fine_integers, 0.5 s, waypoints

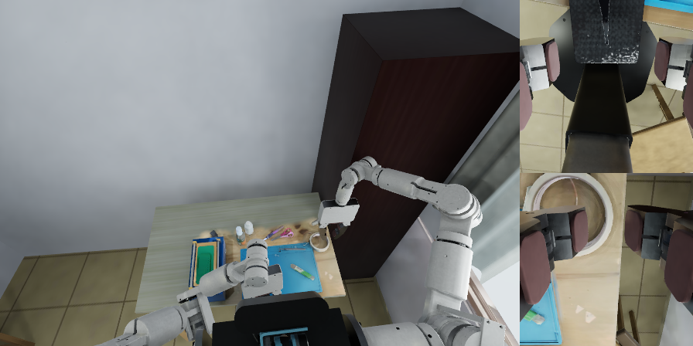R 547 -337 64, 1 0 -100, -5 -100 0, 45. L 265 18 35, -13 -2 -99, 12 -99 0, 101. Camera -77 33 1257, 67 -4 -74, -10 -99 -3
54725,-33735,6437,-31372,748,-87,4531,26510,1762,3504,31219,1810,-2003,10149

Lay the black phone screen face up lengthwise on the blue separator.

54721,-33746,6398,-31414,809,-17,4082,26080,1717,-283,31182,1733,-2018,10125
